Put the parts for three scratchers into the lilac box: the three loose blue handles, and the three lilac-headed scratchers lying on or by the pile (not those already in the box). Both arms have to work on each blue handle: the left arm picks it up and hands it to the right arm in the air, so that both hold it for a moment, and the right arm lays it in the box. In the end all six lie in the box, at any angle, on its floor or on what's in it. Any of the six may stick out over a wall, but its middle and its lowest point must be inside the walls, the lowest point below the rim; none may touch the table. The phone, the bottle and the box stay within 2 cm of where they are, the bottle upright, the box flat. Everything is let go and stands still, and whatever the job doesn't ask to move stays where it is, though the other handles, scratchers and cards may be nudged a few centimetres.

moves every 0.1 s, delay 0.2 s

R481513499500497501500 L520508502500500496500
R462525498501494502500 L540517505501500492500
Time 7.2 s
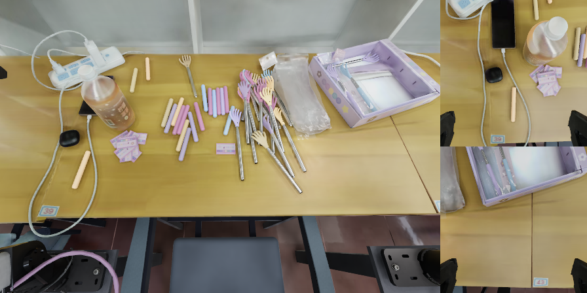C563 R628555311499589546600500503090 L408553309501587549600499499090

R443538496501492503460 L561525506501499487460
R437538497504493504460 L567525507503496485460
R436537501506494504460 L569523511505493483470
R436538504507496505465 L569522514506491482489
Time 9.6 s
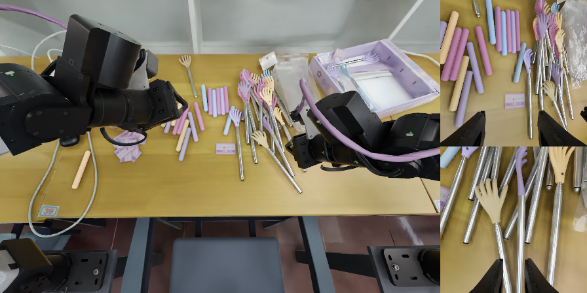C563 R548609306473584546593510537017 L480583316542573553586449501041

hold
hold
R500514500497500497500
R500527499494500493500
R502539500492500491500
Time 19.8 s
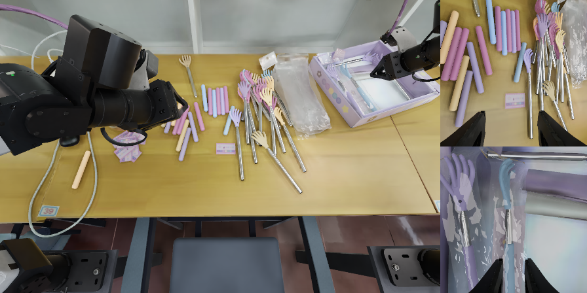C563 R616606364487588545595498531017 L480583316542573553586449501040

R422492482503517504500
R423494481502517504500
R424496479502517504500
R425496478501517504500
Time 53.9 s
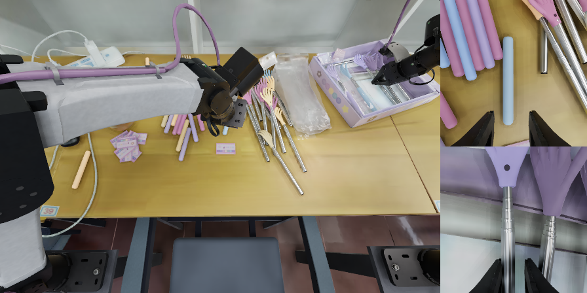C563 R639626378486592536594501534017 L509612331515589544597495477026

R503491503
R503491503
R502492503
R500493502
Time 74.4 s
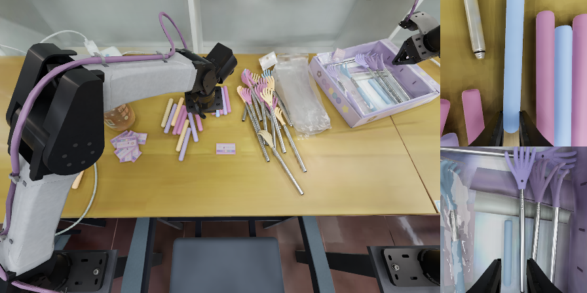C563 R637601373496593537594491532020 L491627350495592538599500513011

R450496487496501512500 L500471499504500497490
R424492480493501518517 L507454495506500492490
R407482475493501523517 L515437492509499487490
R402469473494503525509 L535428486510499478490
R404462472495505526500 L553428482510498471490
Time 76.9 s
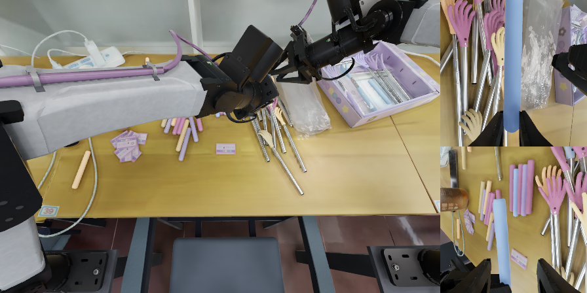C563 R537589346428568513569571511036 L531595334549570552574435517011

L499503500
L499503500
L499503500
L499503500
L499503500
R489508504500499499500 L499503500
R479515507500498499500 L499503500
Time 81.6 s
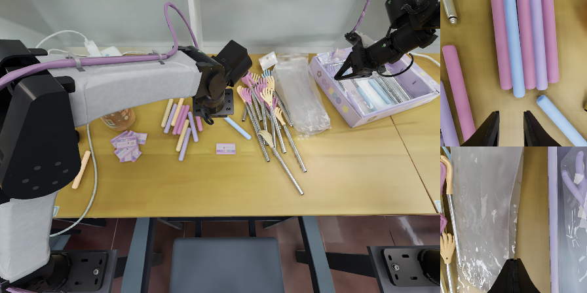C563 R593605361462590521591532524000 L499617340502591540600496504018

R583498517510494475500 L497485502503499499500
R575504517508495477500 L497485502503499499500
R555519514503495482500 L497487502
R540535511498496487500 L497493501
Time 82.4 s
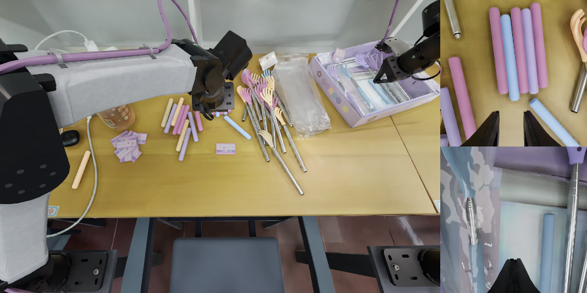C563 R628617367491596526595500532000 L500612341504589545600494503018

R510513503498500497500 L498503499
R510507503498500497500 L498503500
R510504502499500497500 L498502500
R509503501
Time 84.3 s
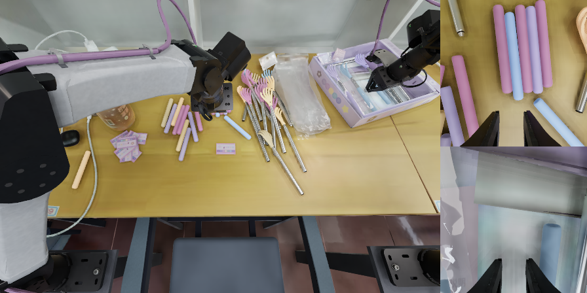C563 R631626369492597522594500533019 L499612341503590544600495503018

R500502498
R500502498
R500502498
R500502498
R500502498
R500502498
R500487498502500499500 L514500492502495500500
R500472497505500499500 L527500484504490500500
R500455497509500498500 L539501476506484500512
R500437499512500498500 L545505468507481501512
R499424508517499498500 L536507469506479501507
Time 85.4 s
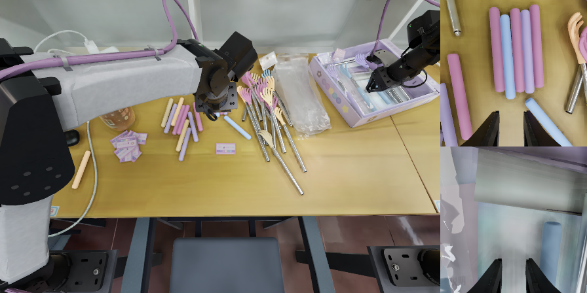C563 R631626367493597521594500533019 L504610339502588547599493508021

R498418514520499499500 L525507474506477502500
R498431512518499499500 L511506483504480503500
R497446510514499500500 L501505490504483504500
R497463507510499500500 L492506494502488505500
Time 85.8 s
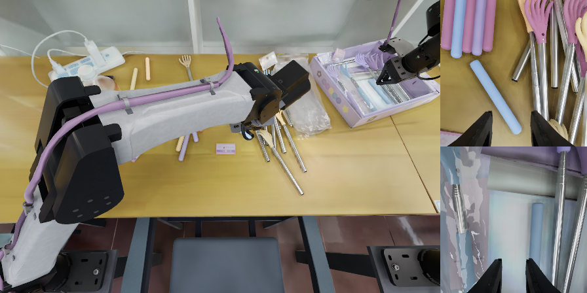C563 R632612366495596528594495532019 L522610329499585552597489521029

R497472507509499501500 L489506496501492505500
R497472508509499501500 L490506497500495505500
R497472509509499501500 L492506498500497504500
R497471509510499501500 L494506499500498504500
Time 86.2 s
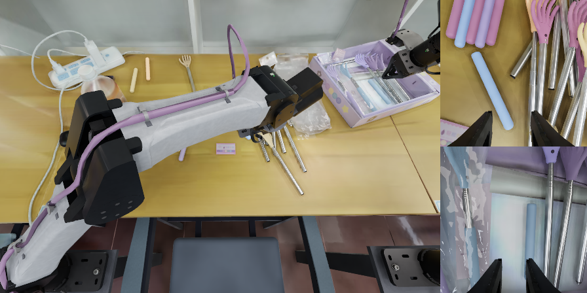C563 R632608366496595530594494532019 L522610328492584554594488532029

R496471509510499501500 L494507498500499504500
R497472509509499500500 L495507498500499503500
R497478508508499500500 L497504499
R497488506505499501500 L498503498
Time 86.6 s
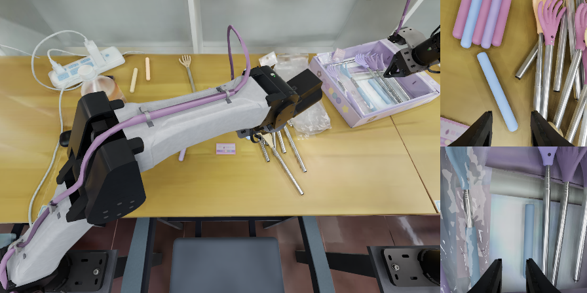C563 R632605366496594533594493532019 L521611328490584554594490534029

R497498504 L498504498
R497503501 L499504498
R497504500 L499503498
R498504499
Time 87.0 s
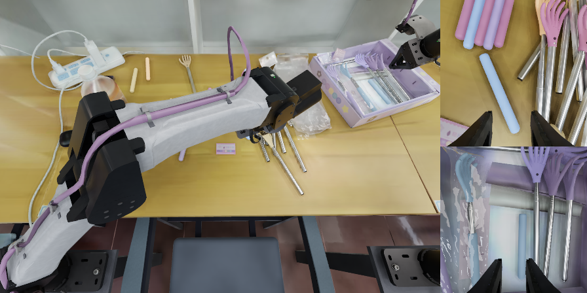C563 R632600368496592539594491532019 L520611328489584554594491534029

R499504499
R499504499
R499504499
R499504499
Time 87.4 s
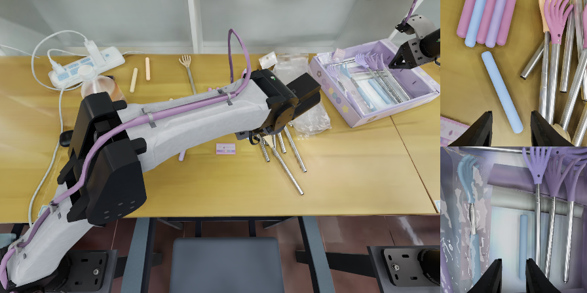C563 R631600368495592539594491532019 L520612328488584553594492534029

R500504499
R500503500
R500503500
R500502500
R501502500
R501502500
R500502500
R500502500
R500502500
R500502500
R500502500
R500502500
L501510500499500502500
L501522499498500503500
L501532499497500505500
L501539499497501506500
L502534500497501505500
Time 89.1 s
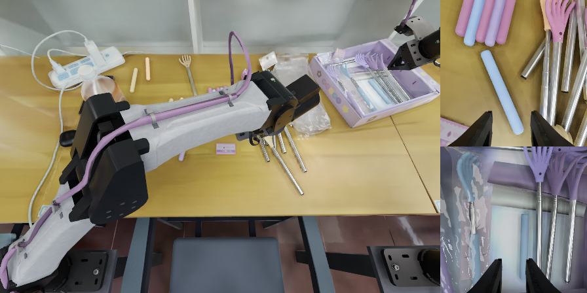C563 R631601368495592538594492532019 L520615327487584553594493534029

L502525501498500503500
L504513502
L504507502
L503503502
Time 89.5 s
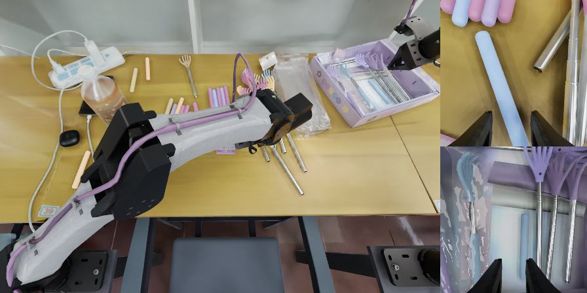C563 R631601368495592538594492532019 L519626327482585550594500534029

L503503502
L503503502
L503503502
L503503502
L503503502
L501503501500500501471
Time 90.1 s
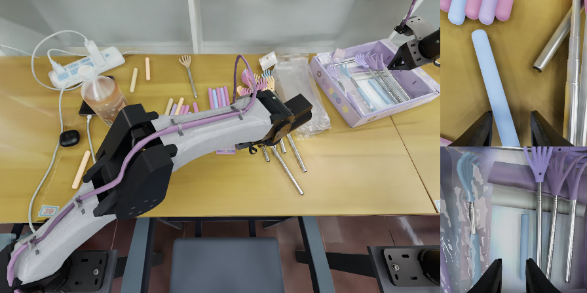C563 R631601368495592538594492532019 L520626327482585550594500534029

L500502500500500501471
L499501499500500501489
L498501498499500501490
L498500499499500501490
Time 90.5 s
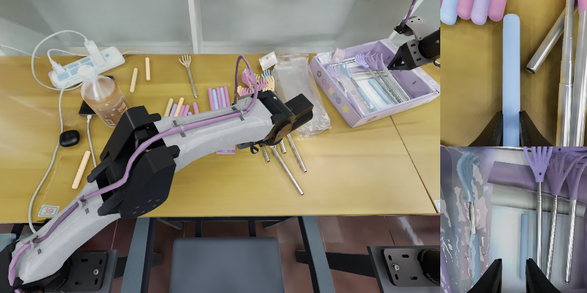C563 R631601368495592538594492532019 L521627328483585550594499534011

L498500499499500501490
L498500499
hold
hold
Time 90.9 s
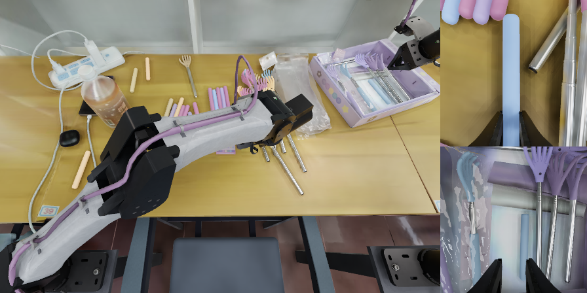C563 R631601368495592538594492532019 L520627327482585550594500534011

hold
R477497496498501505500 L500487500501500498490
R453494491496503511500 L500474500502500496490
R429491486495505517518 L500458502504501492490
R412486482494506522518 L501441504505502488490
R408481478494508525509 L509428511508506479490
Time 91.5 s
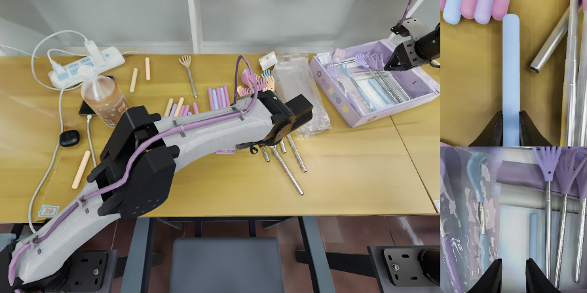C563 R626601367492593536595496531023 L520627327482585549594501534011

R411475475494511526500 L518423518510510471490
R413470476494513527500 L522433525509515465490
R413468477494513527500 L528442532509519461490
R412469479494513527500 L531453532509521462490
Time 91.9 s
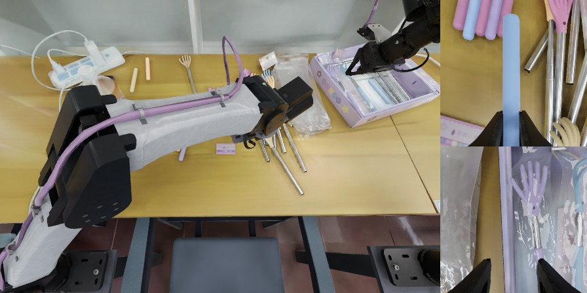C563 R597601362475593528595518526036 L519612326496585552595487529011

R411470479494512527500 L534455528510521463490
R411470480494512528500 L534456521510519468490
R411468482495513528500 L531455515510516473490
R420467485496512527500 L526455511509511479490
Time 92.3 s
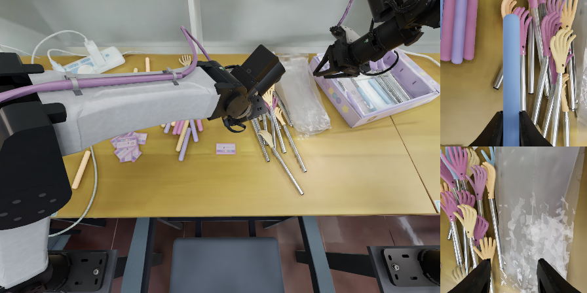C563 R569598355457587524590540515036 L521607334527581552591460516011

R427466488497511525500 L519458508509508484490
R446467493499510521500 L513462506508505488490
R461469497500508517500 L508464506507503490490
R478473500501506512500 L506466506507502491490
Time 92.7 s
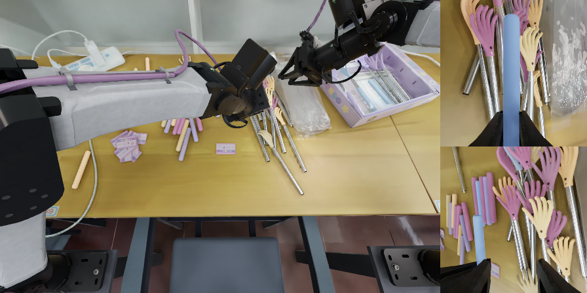C563 R544595349442579522581558503036 L527605336542576550585449507011

R489475501502504509500 L505466506507502491490
R494478501503502506500 L505469506506501492490
R495479499504501505500 L504477506505501494490
R496480499504500504500 L503491504503500497490
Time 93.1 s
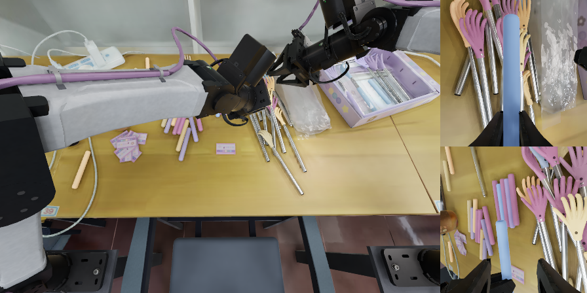C563 R538593349438574524576565497036 L528600336546572551583444504011

R496480499504500504500 L501502501
R496482498504499504500 L500506499
R497486498503499503500 L499507499
R498494498 L499506499
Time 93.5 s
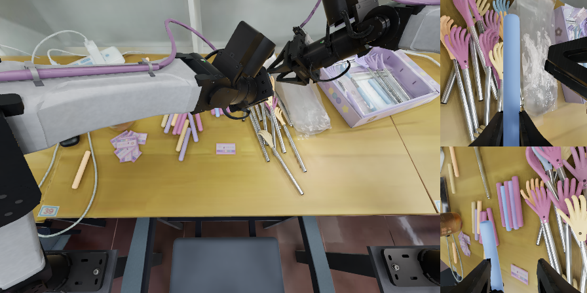C563 R537590349436573526575566497036 L529594338550568554580440501011

L499506499
R500504499 L499505499
R500504500 L500504499
R500503500 L500504500
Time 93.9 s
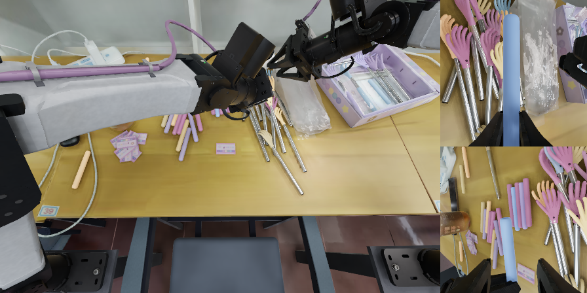C563 R537587349434570527573568499036 L529595337550568554580440501011

R500503500 L500504500
R500503500 L499503500
R500503500 L500503500
R500503500 L500503500
R501503500 L499503500
R500503500 L499503500
R500502500 L499503500
R500503500 L500503500
R501502500 L500503500
R490509503501497499500 L500503500
R480515506502494498500 L500503500
R472521509503493498500 L500503500
R471523510504492498500 L500502500
R480517509504494498500
R487508510505496499500
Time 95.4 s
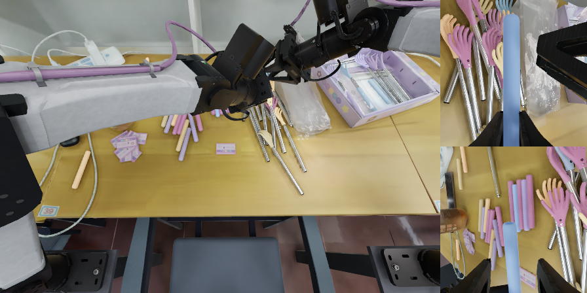C563 R531592349434571523574567502036 L529596337549568554581441501011

R494500510505498500500
R497497509505499500500
R497497508505499500500
R498498508504499500500
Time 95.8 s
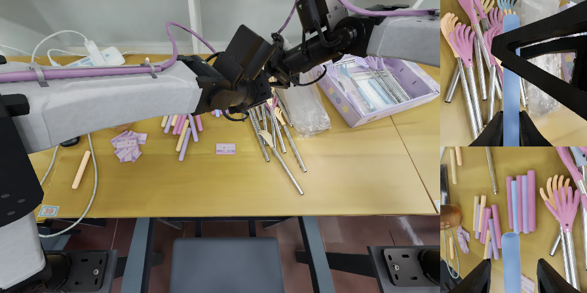C563 R527596349434572521574567505036 L529596337549569554581441502011

R498498508504499500500
R498498508504499500500
R498500506503499500464
R500502504502500500464
R500502502501500500486
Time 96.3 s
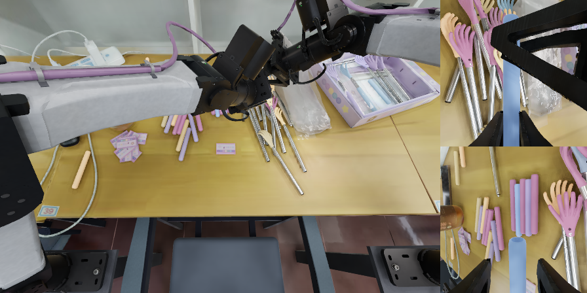C563 R526595351434571522574567507025 L528596337549569554581441502011

R499499501500500500490 L501498499
R499499501500500500490 L501498499
R499499501500500500490 L501498499
L501498499
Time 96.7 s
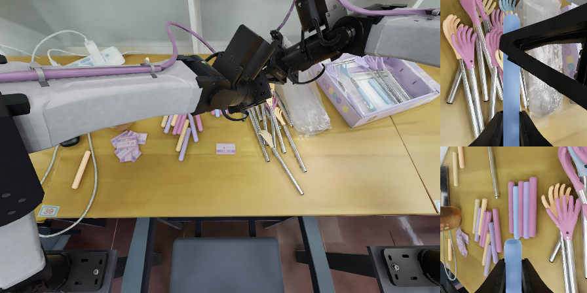C563 R526596351434572523575566508012 L528596338548569554581442502011

L501498499
L501498499
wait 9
L501499500500501500530
L501499500500501500530
L501499500500501500522
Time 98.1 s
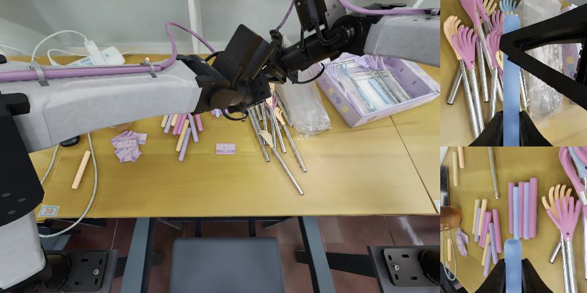C563 R526596351434572523575566508012 L528596338548569554581441502014

R501502499
R501502499
R501502499
R501502499 L494491494
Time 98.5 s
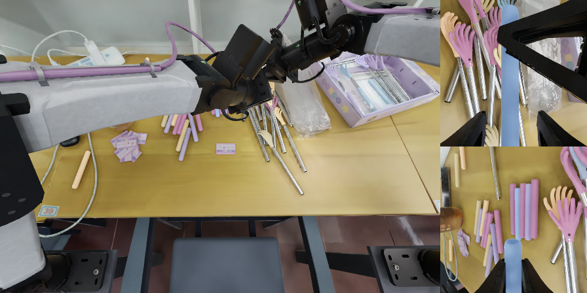C563 R526595352434571523574566508012 L528596337549569553581441502039

R501502499 L489483486501501500500
R524501501500500499490 L479478483501500502500
R546500503501500498490 L471472483501499504500
R569500505502498493490 L465481493499498512500
R584491511505498491490 L457497502496497521500
R587485514509495487490 L450519512492496532482
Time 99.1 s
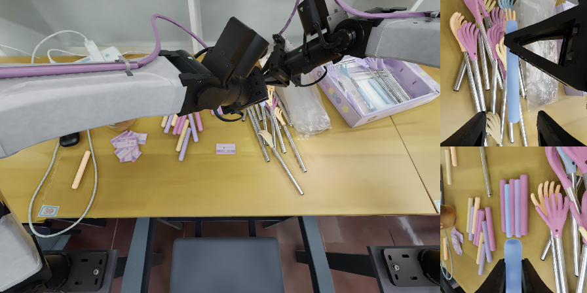C563 R532599351436574521576564506012 L524590333549569553581441501039

R585489509509491483490 L442532521489494540482
R584497506507489479490 L443552522488494542490
R585501507507489477490 L443569514486494542500
R587502510507490476490 L452573502487496535500
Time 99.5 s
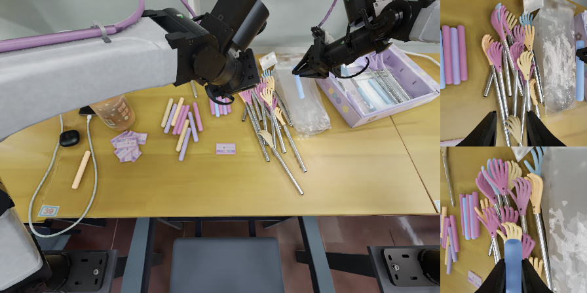C563 R559599359445580526583554510012 L515586339533578553591459505022

R589507510506490475490 L462565498490497526500
R589511510505490474490 L474546498494498516500
R589515510504490474490 L481535500497498510500
R588518509502490474490 L484527501498498508500
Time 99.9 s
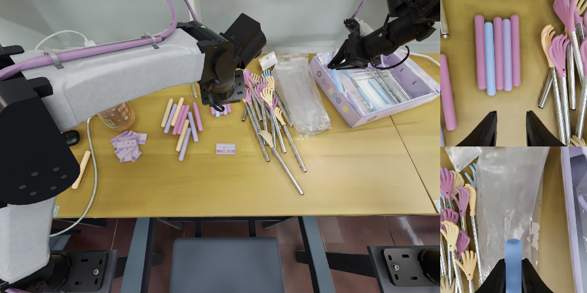C563 R586598365461587531592534519012 L506604341507589545599487510022

R588518510502491474490 L485523501498498507500
R578521509501491476490 L486520501498498507500
R569525507499492479490 L486519501498498506500
R549535504495492485490 L486519500498498507500
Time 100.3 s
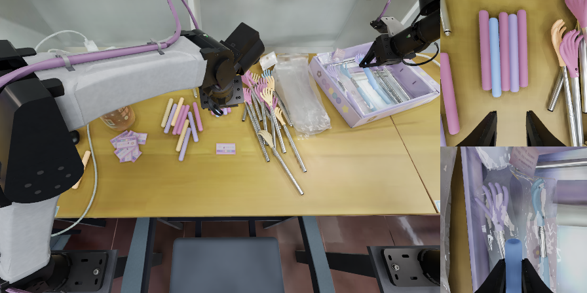C563 R613602370481592534596511525012 L505607341505589545599489510022

R535543502493493489490 L485519500497498507500
R520547499491495494490 L487517499497499506500
R511547496490497497490 L490512498498499504500
R507537497492498498490 L494505497499500503500
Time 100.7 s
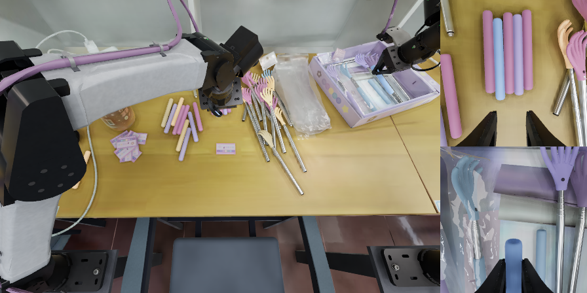C563 R628613373492595530595498531012 L503610342503589545599491511022

R507528497494499499490 L499500498
R506516497496499499490 L501498499
R506510497497499499490 L502498499
R506505497 L502498499
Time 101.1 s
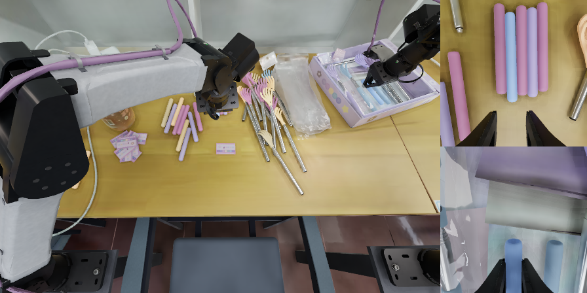C563 R628625372492597523594500533012 L501613341499590543599495512022

R506505496 L502498500
R505505496 L501498500
R505505495 L501498500
R505505495497500500514 L501498500
